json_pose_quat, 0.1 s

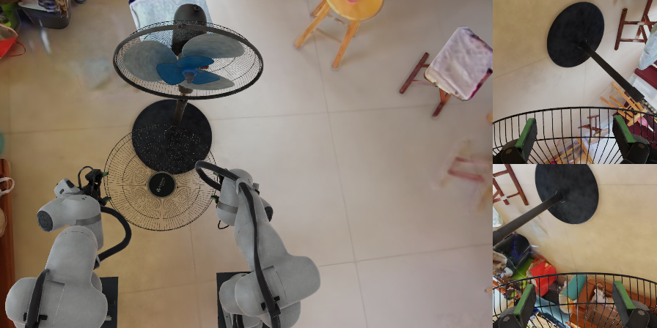R 401 -193 524, 50 40 -77, -85 7 -52, 91. L 400 200 525, 49 -44 -75, 85 7 52, 91. Camera 0 -3 2250, 26 -17 -95, -5 -98 17
{"right": {"position": [0.401, -0.193, 0.524], "rotation": [0.336, -0.681, 0.649, -0.044], "gripper": 0.091}, "left": {"position": [0.400, 0.200, 0.525], "rotation": [0.350, 0.681, 0.643, 0.032], "gripper": 0.091}}

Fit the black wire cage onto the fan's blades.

{"right": {"position": [0.393, -0.163, 0.606], "rotation": [0.406, -0.684, 0.604, -0.056]}, "left": {"position": [0.400, 0.146, 0.604], "rotation": [0.411, 0.690, 0.594, 0.050]}}
